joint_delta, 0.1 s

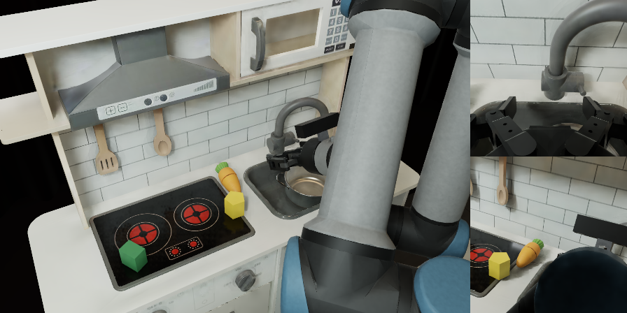R joints -227 -45 147 -239 -50 -31, 507 -116 33, 86 2 -51, 3 -100 1, 85. Camera -113 355 641, 68 -37 -63, -48 -88 0

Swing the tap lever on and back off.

R511532482483492509499
